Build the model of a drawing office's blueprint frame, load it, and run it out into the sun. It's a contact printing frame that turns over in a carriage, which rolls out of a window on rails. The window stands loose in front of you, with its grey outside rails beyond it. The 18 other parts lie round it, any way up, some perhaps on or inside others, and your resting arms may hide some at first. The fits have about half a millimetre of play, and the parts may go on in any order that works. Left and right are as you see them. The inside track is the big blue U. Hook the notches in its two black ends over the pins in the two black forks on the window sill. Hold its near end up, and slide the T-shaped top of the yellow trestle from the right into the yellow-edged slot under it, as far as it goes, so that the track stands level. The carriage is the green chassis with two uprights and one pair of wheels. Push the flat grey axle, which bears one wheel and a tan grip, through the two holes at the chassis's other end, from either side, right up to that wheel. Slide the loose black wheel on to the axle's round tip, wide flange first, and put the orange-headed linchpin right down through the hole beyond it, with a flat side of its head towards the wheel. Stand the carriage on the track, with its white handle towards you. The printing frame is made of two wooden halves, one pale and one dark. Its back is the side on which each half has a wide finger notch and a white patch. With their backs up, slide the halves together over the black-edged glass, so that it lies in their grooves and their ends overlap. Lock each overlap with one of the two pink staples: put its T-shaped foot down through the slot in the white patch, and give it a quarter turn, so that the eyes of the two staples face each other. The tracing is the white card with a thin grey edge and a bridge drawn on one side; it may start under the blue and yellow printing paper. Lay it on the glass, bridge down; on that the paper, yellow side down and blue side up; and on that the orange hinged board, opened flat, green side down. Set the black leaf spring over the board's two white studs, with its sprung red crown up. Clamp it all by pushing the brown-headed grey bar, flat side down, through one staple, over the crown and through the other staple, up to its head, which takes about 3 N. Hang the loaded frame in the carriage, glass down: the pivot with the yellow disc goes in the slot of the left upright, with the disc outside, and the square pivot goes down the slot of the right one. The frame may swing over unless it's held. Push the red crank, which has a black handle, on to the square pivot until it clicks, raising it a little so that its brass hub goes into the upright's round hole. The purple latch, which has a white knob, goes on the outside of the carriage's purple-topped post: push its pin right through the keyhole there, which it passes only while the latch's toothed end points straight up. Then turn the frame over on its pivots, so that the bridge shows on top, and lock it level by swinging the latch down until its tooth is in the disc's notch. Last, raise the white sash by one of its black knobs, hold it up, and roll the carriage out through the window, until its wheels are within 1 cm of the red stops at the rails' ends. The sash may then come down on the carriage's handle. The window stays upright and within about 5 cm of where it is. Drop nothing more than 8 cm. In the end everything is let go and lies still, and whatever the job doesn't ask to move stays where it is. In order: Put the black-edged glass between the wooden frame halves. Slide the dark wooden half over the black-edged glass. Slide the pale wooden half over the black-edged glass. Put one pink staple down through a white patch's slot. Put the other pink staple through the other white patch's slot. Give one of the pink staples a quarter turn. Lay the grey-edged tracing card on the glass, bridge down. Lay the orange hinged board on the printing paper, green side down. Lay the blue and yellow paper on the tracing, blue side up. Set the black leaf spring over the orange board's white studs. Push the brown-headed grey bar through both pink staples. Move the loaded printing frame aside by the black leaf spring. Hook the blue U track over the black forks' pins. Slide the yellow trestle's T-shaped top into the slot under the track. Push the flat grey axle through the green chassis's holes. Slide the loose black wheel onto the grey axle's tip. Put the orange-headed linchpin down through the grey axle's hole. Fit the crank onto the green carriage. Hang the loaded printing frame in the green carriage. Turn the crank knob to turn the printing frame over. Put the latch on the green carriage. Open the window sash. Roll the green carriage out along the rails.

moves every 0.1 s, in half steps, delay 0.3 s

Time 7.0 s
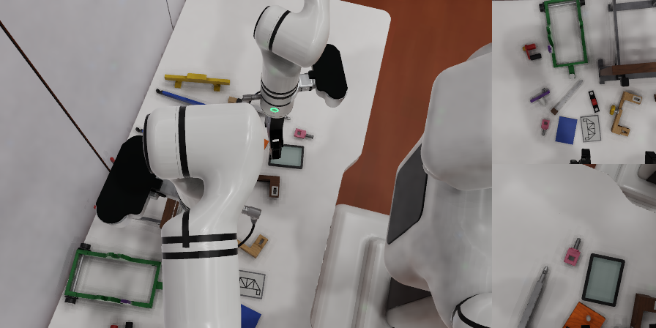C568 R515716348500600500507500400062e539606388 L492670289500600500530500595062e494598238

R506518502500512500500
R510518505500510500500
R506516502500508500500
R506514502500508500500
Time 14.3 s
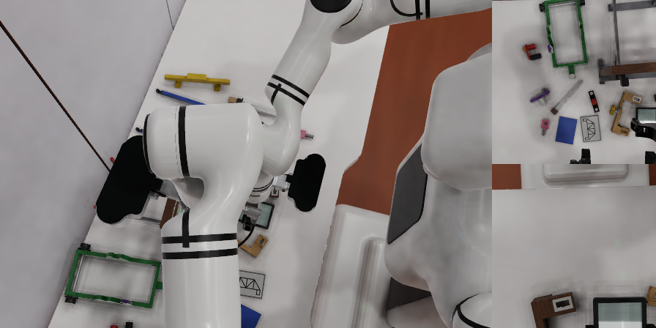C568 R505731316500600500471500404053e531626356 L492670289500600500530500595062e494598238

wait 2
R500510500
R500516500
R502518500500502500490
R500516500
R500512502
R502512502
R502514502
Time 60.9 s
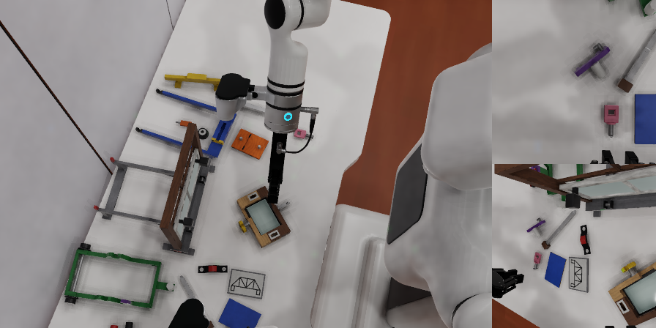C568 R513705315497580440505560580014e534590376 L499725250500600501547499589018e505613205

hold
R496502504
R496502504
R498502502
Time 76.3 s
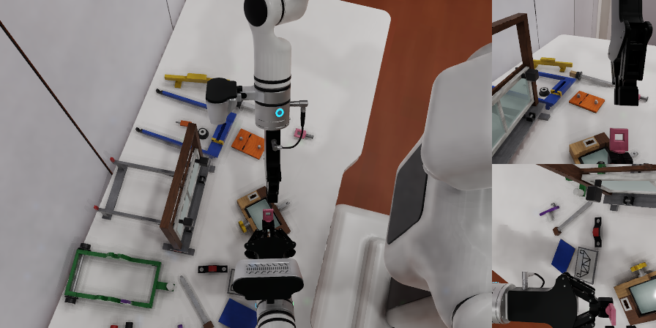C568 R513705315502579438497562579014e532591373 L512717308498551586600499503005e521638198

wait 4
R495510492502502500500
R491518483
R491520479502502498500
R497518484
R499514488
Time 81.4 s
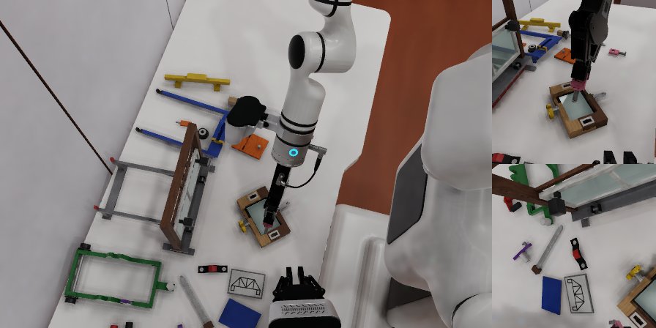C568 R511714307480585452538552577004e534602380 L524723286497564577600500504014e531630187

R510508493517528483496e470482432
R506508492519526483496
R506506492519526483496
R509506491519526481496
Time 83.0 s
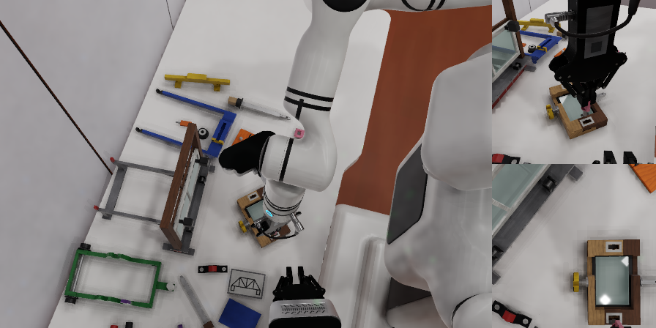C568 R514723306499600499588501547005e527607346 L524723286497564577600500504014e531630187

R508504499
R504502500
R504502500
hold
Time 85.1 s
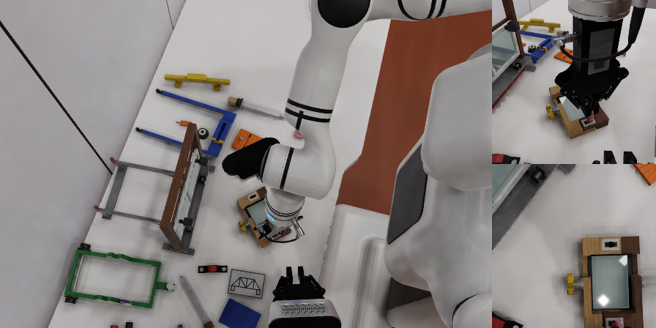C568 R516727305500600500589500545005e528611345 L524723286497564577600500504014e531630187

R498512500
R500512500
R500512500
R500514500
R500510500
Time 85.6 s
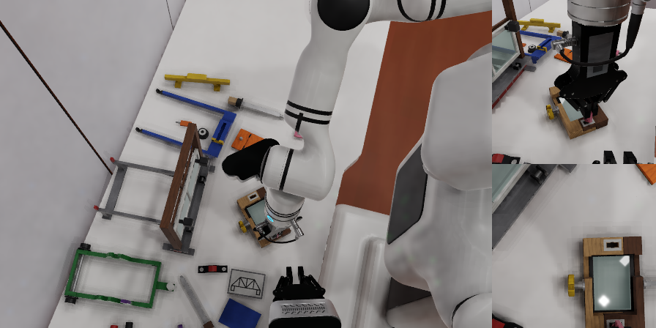C568 R515729305499600500589501545005e528612344 L524723286497564577600500504014e531630187

hold
hold
hold
hold
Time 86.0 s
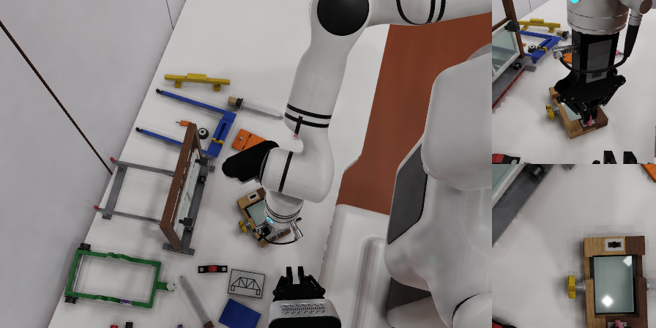C568 R515730305499600500589501545005e528613344 L524723286497564577600500504014e530630187

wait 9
R502502500500500500514 L496496508486494495500
R502500500500500500509 L491490515473488490500
R504476504498498498506 L485484521469488490500
R505452508496496498500 L481488515467486490500
R510464535490488493500 L483486519469486490500
R518486557483478487500 L487486523471486488500
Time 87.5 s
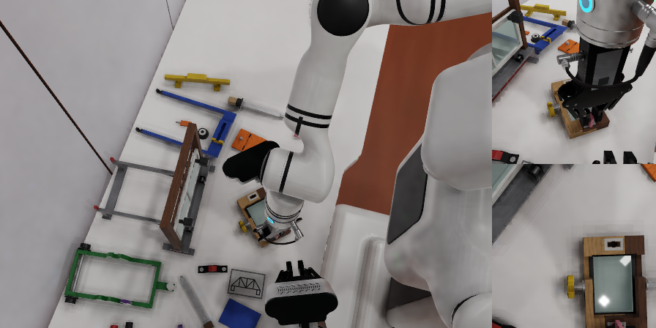C568 R517729305500600500589500546013e528612347 L523721289497575566599494512014e521627193

R526498570481480485500 L486484525473486486500
R528498568481482487500 L486482527475484486500e429454606
R517498543488490493500 L493488520485492491500
R515498545490490495500 L491488517489492491500
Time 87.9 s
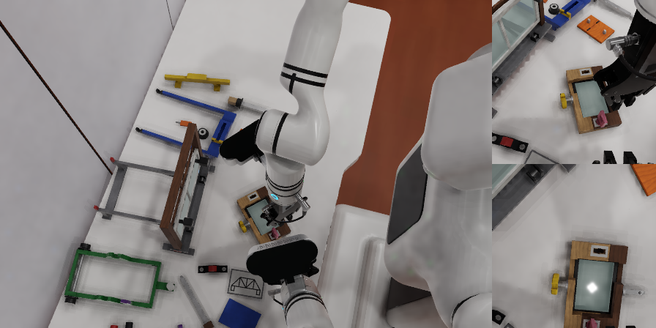C568 R521725314509599490580499560013e528610360 L519719293498588548596488526014e505622208

R525498554488478497500e531516576 L489488515485484485500
R522500558492486498500 L489486521489486487500
R524500558494484500500 L491486521491486487500
R526498562496478504500 L491486521493484484500
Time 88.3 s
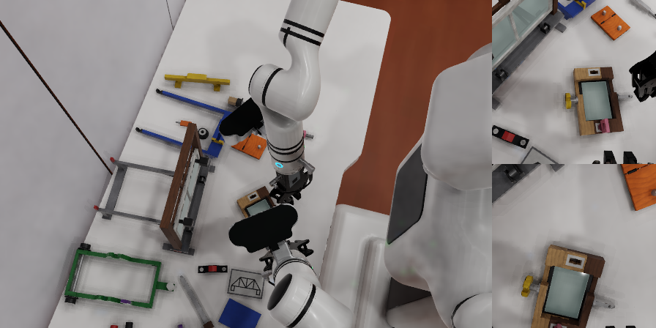C568 R525724324515597483571502571013e533611375 L518716297502593538591483538014e497614222

R522500562498480504500 L489484523495486484500
R522500564501480508500 L489482523497482480500
R526500566505478512500 L486480527499480478500
R521500555507480510500 L489484521501482482500
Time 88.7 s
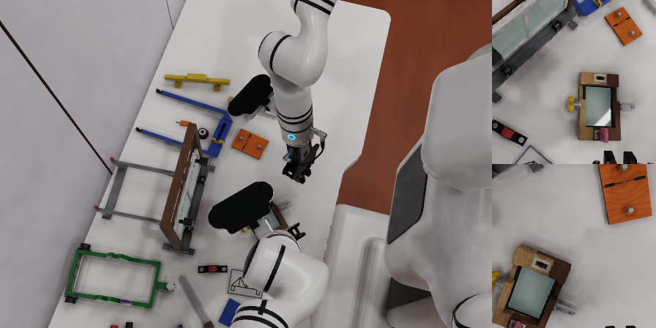C568 R531724335517597482559505581013e539611387 L516714301509594533585476547014e495608229

R517498553509480513500 L491486519503484480500
R519498555511478517500e524486528 L489486517503484476500
R515498547509484513500e522492525 L491490513503484480500
R512500539509488511500 L499494510503488482500
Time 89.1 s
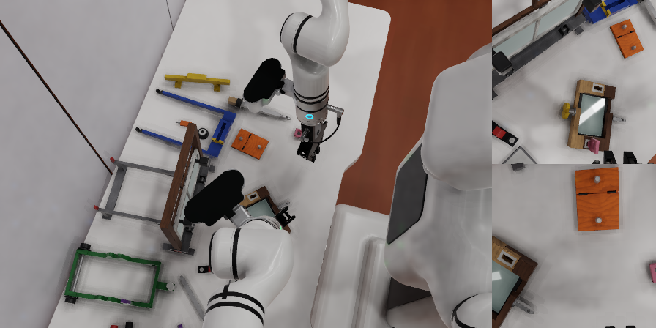C568 R536725347511599488545506589013e543608393 L514710305518592535575464555014e495608230

R512500535509488509500 L497492512505490484500
R512500533507486508500 L495492512505490484500
R508498529508490506500 L498496508503492486500
R508498525508494504500 L498496506503494490500
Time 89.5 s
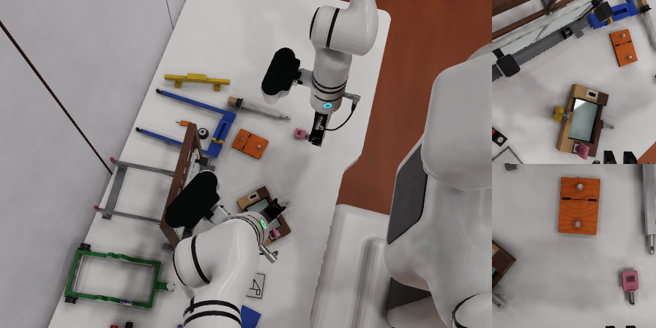C568 R540725355504600496534503594013e546606397 L512708309526588540564453560014e495611228

R503500514504496504500 L500498504502496494500
R501500508 L498496506502496492500
L495494510505494488500
L495492512507492486500
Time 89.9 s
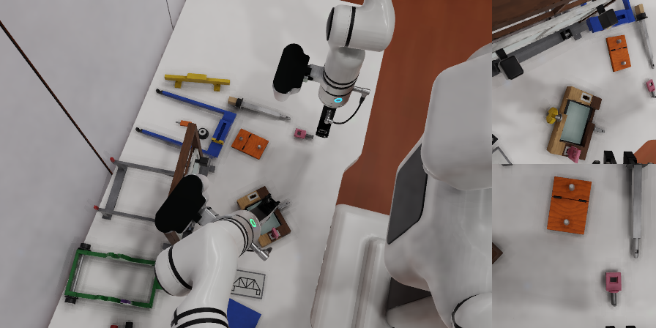C568 R541725359500600500529500596013e548606398 L512707310531585543558447562014e496615226

L497494510505492484500
L498494508505494486500
L500496504502496492500
hold
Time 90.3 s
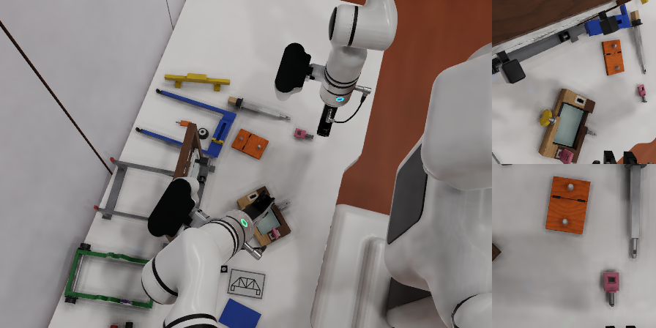C568 R541725359500600500529500596013e548606398 L510705312536580548551440562014e496618226

hold
hold
R488520503
R480534505
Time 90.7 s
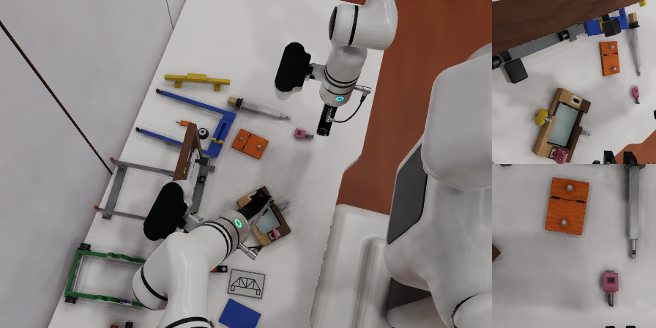C568 R541725359500600500529500596013e548607398 L511705313538578549548438562014e497620226

R484536501
R494522496
R496520496
R496522496
R498522498
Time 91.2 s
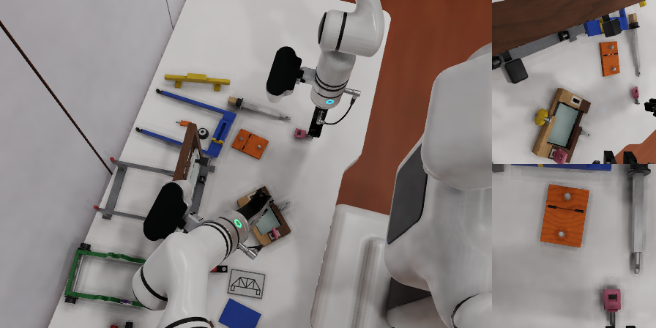C568 R537730361500600501529500596013e547610397 L510705313538578549548438562014e497620226

R498516496
R500514496
R500514494
R502516496
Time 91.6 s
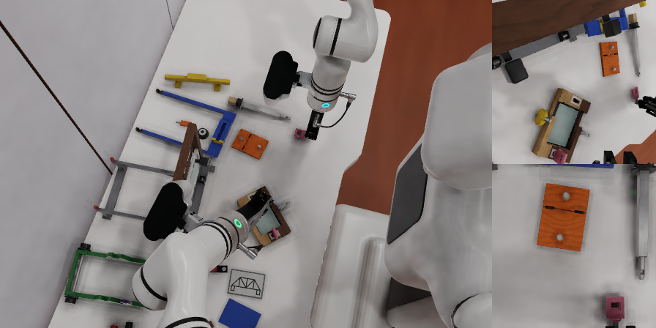C568 R536734361500600500529500596013e547613396 L510705313538578549548438562014e497620226

R500516494
R502512496
R500506494
R500502496
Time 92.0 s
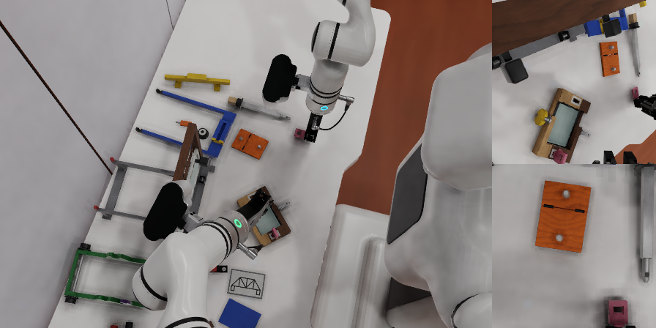C568 R537737361500600500529500596013e547615396 L510705313538578549548438562014e497620226

hold
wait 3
R500500498500498500487
R500500498500500500487
R500500500500500500495
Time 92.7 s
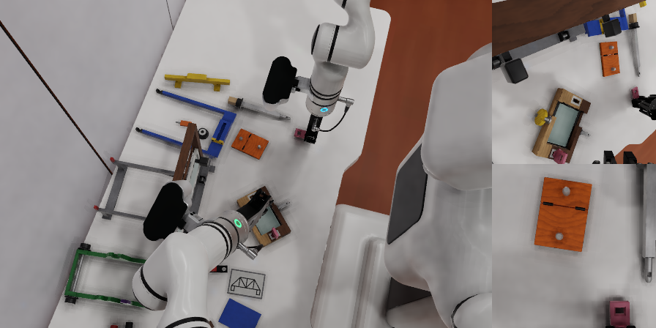C568 R537737361500600500529500596013e547615396 L510705313538578549548438562014e497620226

R500500500500500500495
R500500500500500500495
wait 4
R498478496500496502495
R495456492502492506495
R481460485503482514495
R475478476505474520495
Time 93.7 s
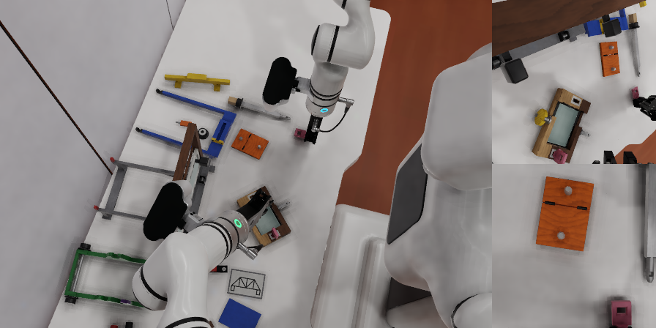C568 R537736360500600500528500596006e546615396 L510705313538578549548438562014e497620226

R476486468505470522495
R480488463503468522495
R482488465501470522495
R482490467499472520495
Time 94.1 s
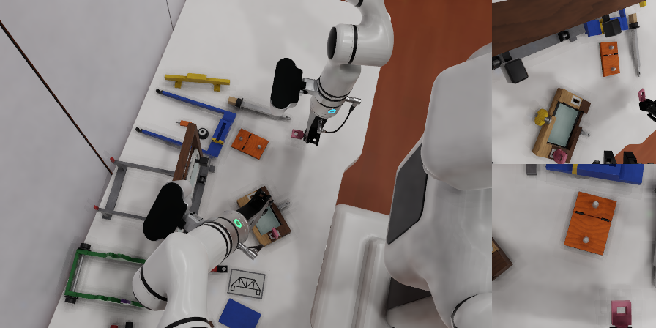C568 R533730355487599501512500599006e546614395 L510705313538578549548438562014e497620226

R482490467499472520495
R482488467499470522495
R482488465497470522495
R482490467495472522495
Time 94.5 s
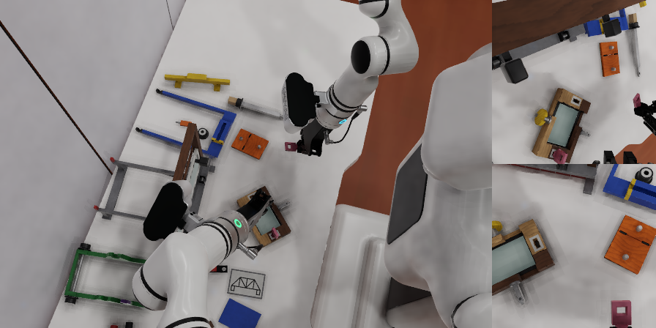C568 R528727348472596497491500600006e547618395 L510705313538578549548438562014e497620226

R482490467495472522495
R484488465493472520495
R482488463491472519495
R480488469491472519495
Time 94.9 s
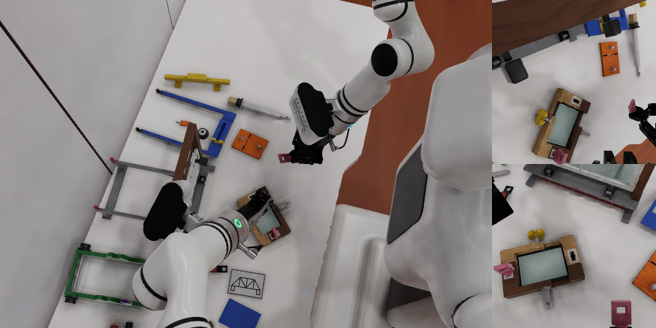C568 R524725341458590487470500595006e550622397 L510705313538578549548438562014e497620226

R480488473491472519495
R480488473491472519495
R482490473489472517495e525496518
R482490471489472517495
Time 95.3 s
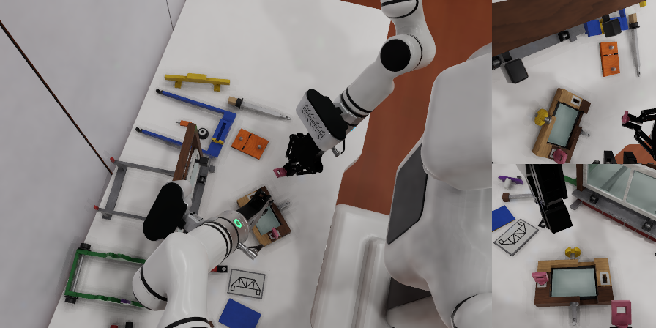C568 R520722333450582470450501587006e555623400 L510705313538578549548438562014e497620226

R484490475489474517495
R487490477489478513495
R493496488493482510495
R494498494496490504495
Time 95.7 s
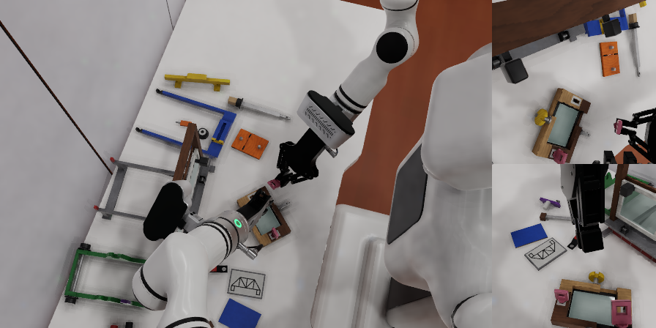C568 R516720326448571453434501575006e561624404 L510705313538578549548438562014e497620226

R496500496496492504495
R493496492496492506495
R497500492496490504495e528516504
R497496488494490504495
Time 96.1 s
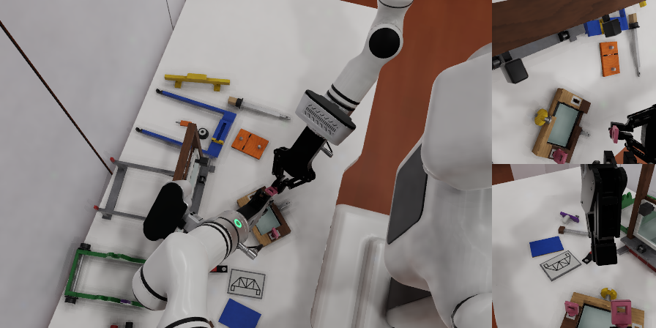C568 R514718323449566445427501568006e567626406 L510705313538578549548438562014e497620226

R497498490496490506495
R501502490496492504495
R502502494
R506504498
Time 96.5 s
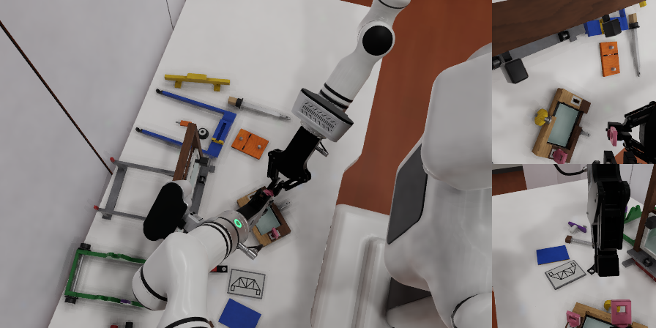C568 R513717321451562439422500563006e573630407 L510705313538578549548438562014e497620226

hold
hold
hold
hold
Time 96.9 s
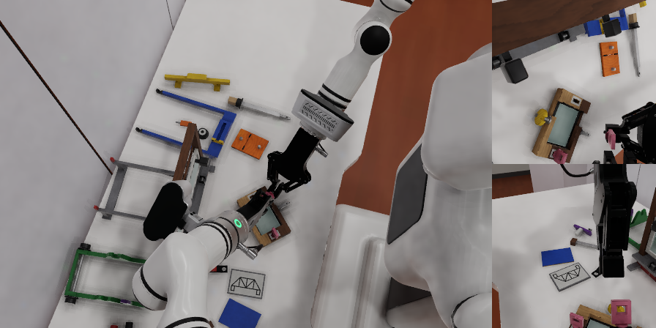C568 R513718320452562438421500561006e578633406 L510705313538578549548438562014e497620226

L501512512
L501520520498500502500
L505522522
L505518518
L505516512
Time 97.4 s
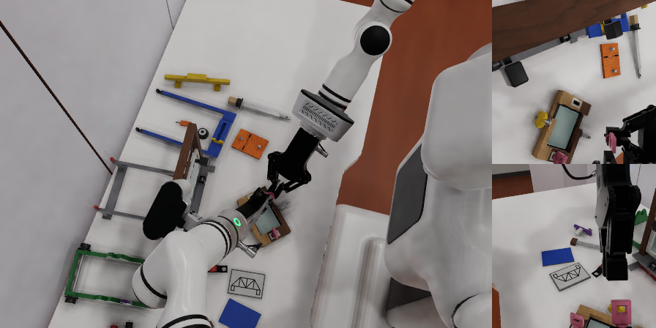C568 R513718320452562438421500561006e578633406 L510707314537579549547438563014e497621227

L505514508
L503514508
L504514506
L506512506
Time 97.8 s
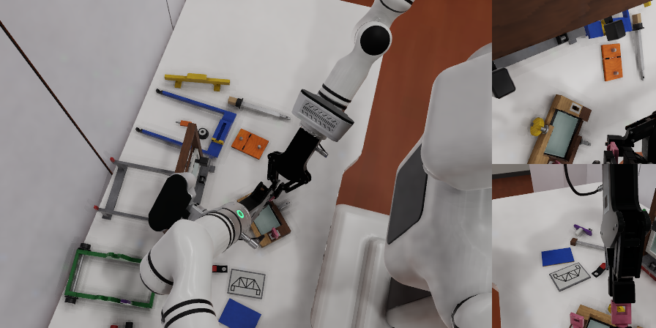C568 R513718320452562438421500561006e578633406 L511710317537579549548439563014e497623231

L506510504
L502506502
L500504500
hold
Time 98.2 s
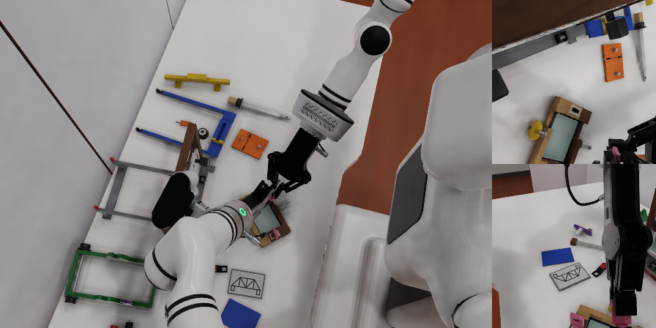C568 R513718320452562438421500561006e578633406 L512712319537579549548439563014e497624232

hold
hold
L500502500500502500486
L500502500500502500486
L502500500498500500495
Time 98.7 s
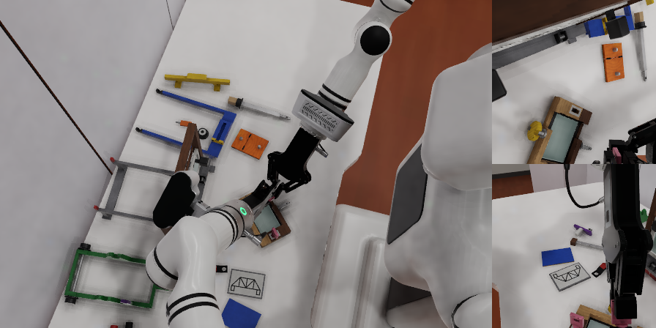C568 R513718320452562438421500561006e578633406 L512712319537579549548439563014e497625232

hold
hold
hold
hold
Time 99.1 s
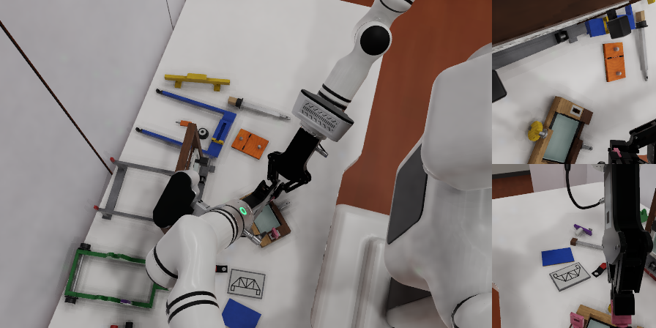C568 R513718320452562438421500561005e578633406 L512712319537579548548439563004e497625233

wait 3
R500500500500500500514
R500500500500500500509
R500500500500500500506
hold
hold
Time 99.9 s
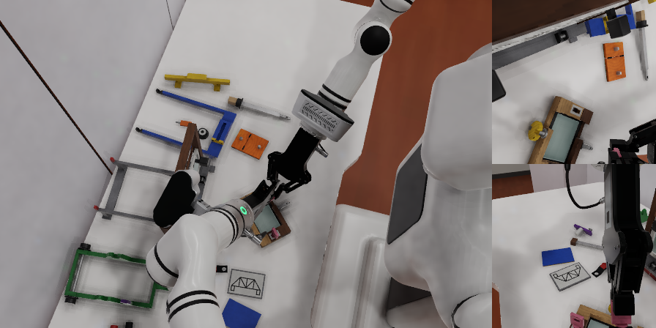C568 R513718320452562438421500561014e578633406 L512712319537579548549439563004e497625233

hold
R511486517
R522474533
R516496559502508498500
R506520570502512498500
R504528564500512496500e581534479
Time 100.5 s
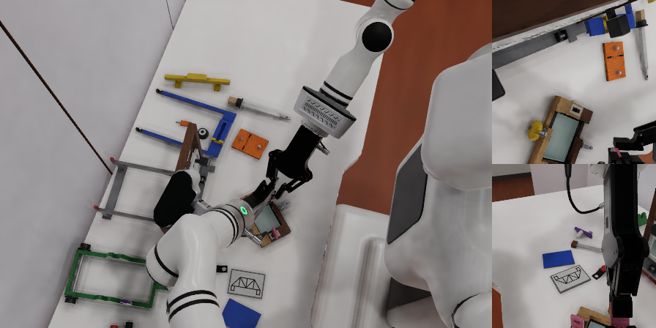C568 R514714323451561437421500561014e583633407 L512712319537579548549439563004e497625233

R508528557496514494500 L496502504496506506496
R504526560498512498500 L494506506489510511496
R500526564498514498500 L493506510485514513496
R502516534496510496500 L491508511483518517496
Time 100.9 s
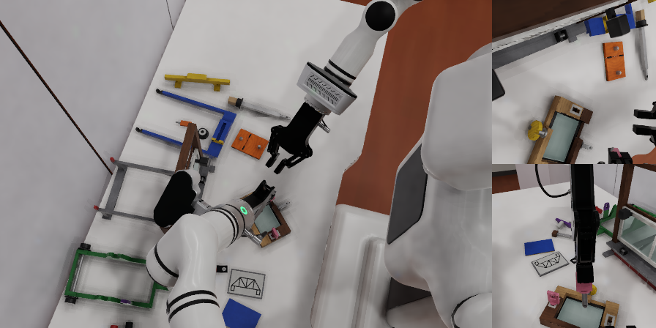C568 R514718337447562442426498567014e597637405 L512713318537581546550441563004e496623235

R504506506496504498500 L491510513481520521496
R500498496 L493510516481522521496
L491510515481522523496
L493510514481520523496
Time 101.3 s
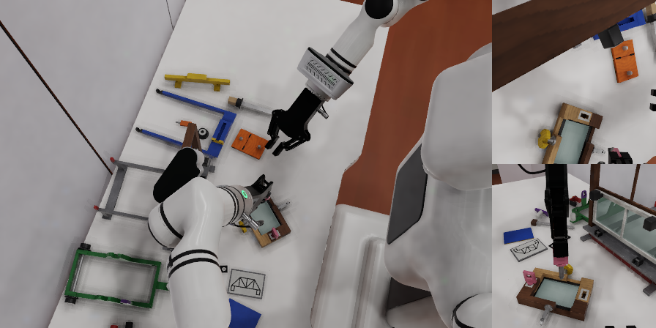C568 R514721345444562445430499571014e604640402 L510714320531590532563455564004e496619246

L493510514483522523496
L491510513482522525496
L493510514482522525496
L493514516484522525496
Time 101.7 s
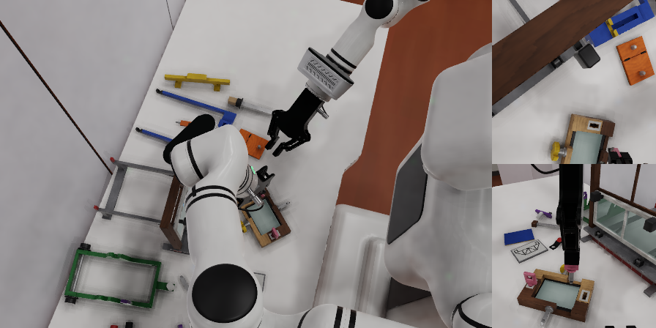C568 R514721345443562445430500572014e604640402 L507717322520597515577475559004e498614262

L493518514486520525496
L500518508491514515496
L502518504498506504496
L498516500e504522500
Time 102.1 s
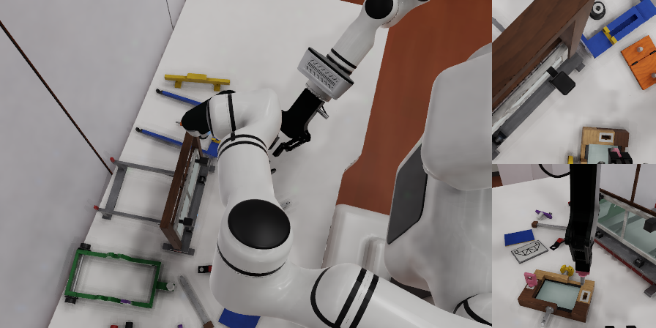C568 R514721345444562445430500572014e604640402 L505719325503600502587496549004e504613274

L498516500500500502496
L502516500
L502516500
L500512502
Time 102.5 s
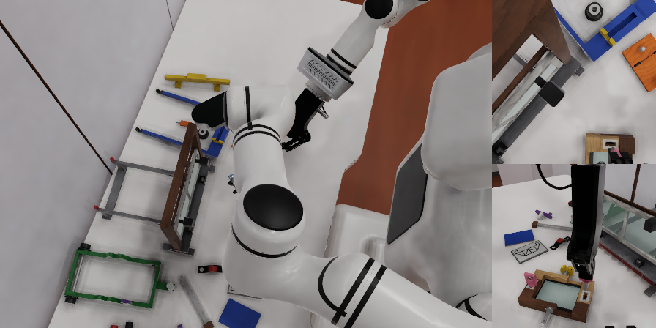C568 R514721345444562445430500572014e604640402 L505722325500600501588499547004e506615277

L500508502
hold
hold
hold
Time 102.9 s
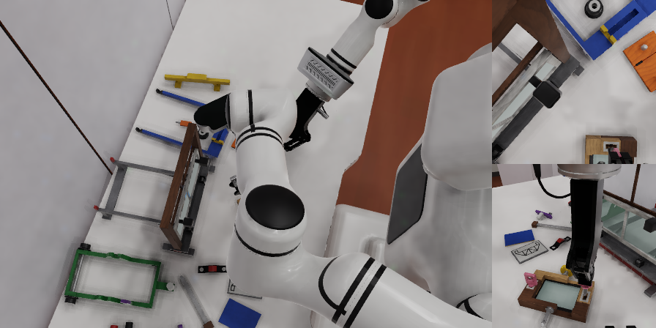C568 R514721345444562445430500572014e604640402 L505724326500600501588499547004e507617278

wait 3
L500506498
L500510498
L500510498
L500508500
L500510500
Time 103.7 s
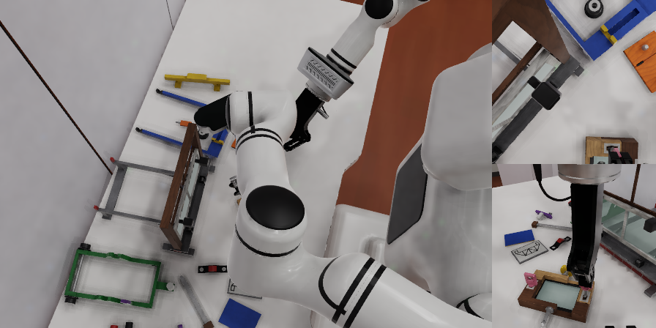C568 R514721345444562445430500572014e604640402 L505726325500600501588499547004e507617278

L502506500
hold
hold
hold
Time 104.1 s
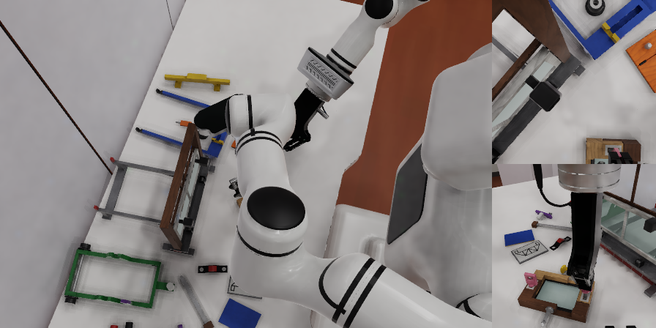C568 R514721345444562445430500572014e604640402 L505727325500600501588499547004e507619278

L500506500
L500512500
L500512500
L502512500
L500514500
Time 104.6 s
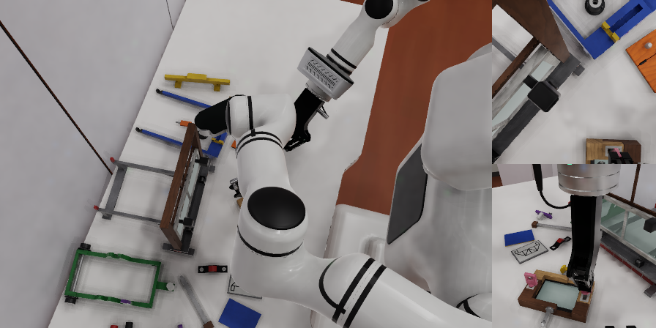C568 R514721345444562445430500572014e604640402 L505728325500600501588499547004e508619278

L500510500
L500504500
hold
hold
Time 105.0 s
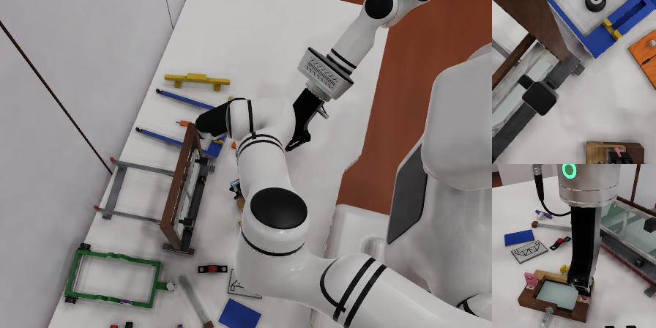C568 R514721345444562445430500572014e604640402 L505730325500600501588499547004e508621279

hold
L500502500498476500496
L500502500498450500496
L502502500500442500496
L502502500500442500496
L500502500500444500496
